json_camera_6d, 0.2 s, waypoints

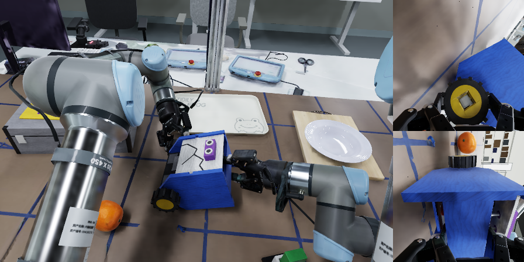R 78 101 701, -86 -6 51, -30 -75 -59, 61. L -57 59 823, 28 87 -41, 67 -48 -56, 75. Camera 642, 4 -76 -65
{"right": {"position": [0.078, 0.101, 0.701], "rotation": [-0.416, 0.655, -0.630, -0.299, -0.753, -0.586], "gripper": 0.061}, "left": {"position": [-0.057, 0.059, 0.823], "rotation": [0.688, 0.122, 0.715, 0.671, -0.482, -0.564], "gripper": 0.075}}

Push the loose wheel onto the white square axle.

{"right": {"position": [0.078, 0.101, 0.701], "rotation": [-0.416, 0.655, -0.630, -0.299, -0.753, -0.586], "gripper": 0.022}, "left": {"position": [-0.058, 0.061, 0.819], "rotation": [0.689, 0.120, 0.714, 0.670, -0.480, -0.566], "gripper": 0.035}}
